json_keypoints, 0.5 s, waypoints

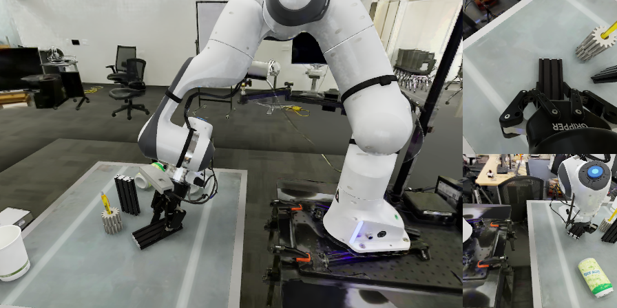R 557 50 17, 34 36 -87, 73 -69 0, 61. Camera 287 593 573, 9 -88 -47, -99 -11 1
{"arm": {"points": [516.2, 6.4, 120.7, 527.4, 78.1, 16.8, 586.5, 22.3, 16.4]}}

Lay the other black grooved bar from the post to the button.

{"arm": {"points": [518.9, 4.6, 168.9, 543.8, 63.2, 65.1, 574.3, 36.5, 65.3]}}
